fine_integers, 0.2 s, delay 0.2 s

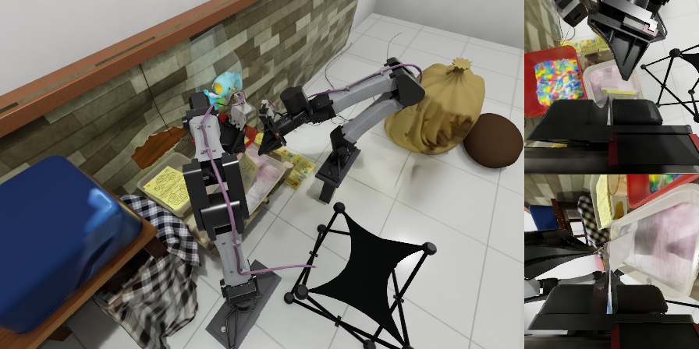R 205 -65 414, 51 75 -42, -13 -42 -90, 2. L 249 -27 436, -23 -75 -63, -96 26 4, 1. Camera -129 400 1032, 35 -50 -79, -82 -57 -1
20531,-6485,41406,-19812,4770,-4604,186,24859,-2702,43563,14350,-18380,6416,66

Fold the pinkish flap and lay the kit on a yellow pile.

20522,-6493,41388,-19825,4777,-4596,0,24759,-2650,44607,14217,-18438,6738,0
